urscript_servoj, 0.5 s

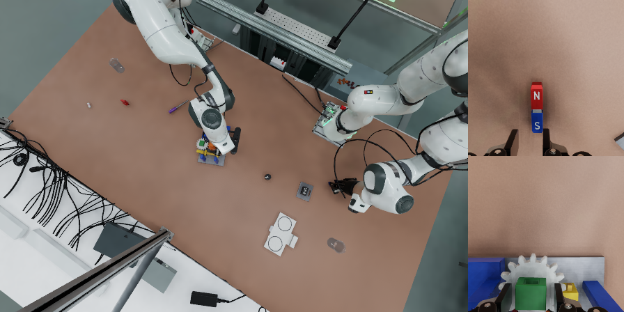R joints 33 41 22 -91 -19 131 -48, 436 26 79, 0 4 -100, 94 35 2, 44. L joints 28 2 -3 -160 -15 146 -18, 291 642 35, -14 -20 -97, 82 -57 0, 27. Camera 594 201 971, -16 -10 -98, -51 86 -1
servoj([0.5802, 0.7070, 0.3912, -1.5889, -0.3283, 2.2808, -0.8385]) # right
rq_move(128) # right
servoj([0.4919, 0.0328, -0.0540, -2.7865, -0.2559, 2.5560, -0.3059]) # left
rq_move(178) # left

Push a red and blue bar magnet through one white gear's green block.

rq_move(129) # right
servoj([0.4878, 0.0961, -0.0636, -2.7716, -0.2972, 2.5940, -0.2826]) # left
